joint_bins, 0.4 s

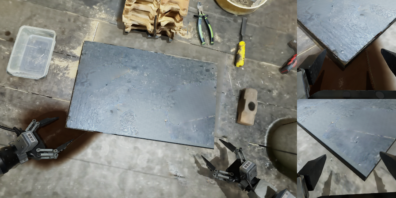R joints -66 39 -24 68 38 30 -21, 315 -222 64, 54 67 -51, 76 -65 -6, 89. L joints 61 -30 45 -72 -47 -38 5, 277 274 59, 62 -57 -54, -65 -76 5, 89. Camera 292 64 699, 22 -6 -97, 20 -97 10

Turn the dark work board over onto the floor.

115 135 154 128 117 122 119 224 128 128 128 128 128 128 128 225
